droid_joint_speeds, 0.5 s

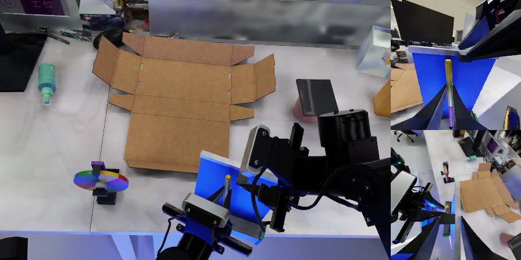R joints 18 73 84 -65 -33 -50, 256 -119 288, 26 67 -69, 96 -24 13, 38. L joints -75 100 46 59 -49 -1, 248 -89 215, 90 -44 1, -43 -89 12, 10. Camera -4 -1 857, 51 -3 -86, 6 -100 7

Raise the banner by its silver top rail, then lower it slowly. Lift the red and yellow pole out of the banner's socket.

[0.00, 0.00, 0.00, 0.00, 0.00, 0.00, 1.00, 0.00, -0.01, 0.00, -0.01, 0.00, 0.00, 1.00]
